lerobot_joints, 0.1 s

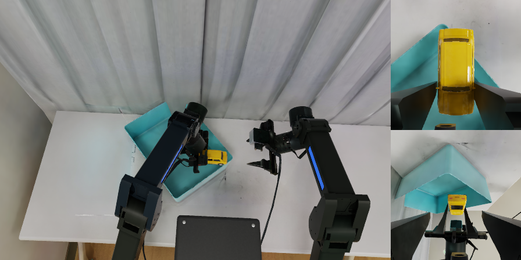R joints 1 131 110 -68 -48 -88, 444 -107 209, 0 73 -69, -100 -1 -1, 76. L joints -20 137 118 -66 20 -110, 441 31 155, -1 -36 -93, -100 0 2, 44. Camera 68 58 1066, 46 1 -89, 6 -100 2
{"right_j1.pos": 1.5, "right_j2.pos": 131.0, "right_j3.pos": 110.0, "right_j4.pos": -67.8, "right_j5.pos": -47.8, "right_j6.pos": -88.1, "right_grip.pos": 90, "left_j1.pos": -20.2, "left_j2.pos": 136.7, "left_j3.pos": 117.7, "left_j4.pos": -65.6, "left_j5.pos": 20.4, "left_j6.pos": -110.4, "left_grip.pos": 52}

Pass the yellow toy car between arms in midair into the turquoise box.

{"right_j1.pos": -5.4, "right_j2.pos": 131.7, "right_j3.pos": 113.1, "right_j4.pos": -79.8, "right_j5.pos": -46.7, "right_j6.pos": -99.6, "right_grip.pos": 90, "left_j1.pos": -20.2, "left_j2.pos": 136.7, "left_j3.pos": 117.7, "left_j4.pos": -65.6, "left_j5.pos": 20.4, "left_j6.pos": -110.4, "left_grip.pos": 0}
